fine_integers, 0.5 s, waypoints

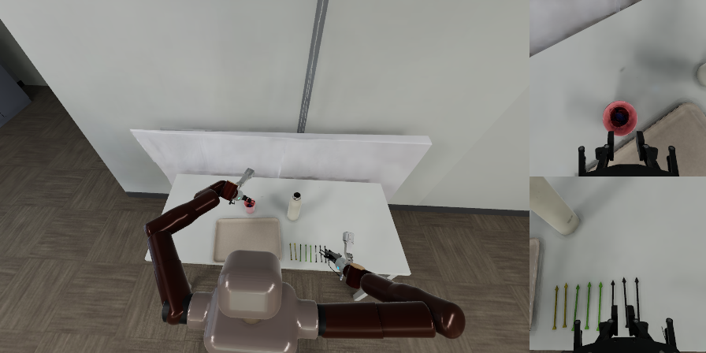R 348 -335 93, 66 19 -72, -2 -96 -27, 13. L 586 103 168, 43 -23 -87, -48 -88 0, 30. Camera -118 -35 1232, 63 4 -77, 7 -100 1
34762,-33473,9348,-27002,1682,-10200,1270,58637,10278,16773,28340,-7165,7461,2963

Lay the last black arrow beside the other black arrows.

34696,-32221,12308,-26983,1572,-10218,1201,56813,11586,19160,28288,-7214,7546,2876
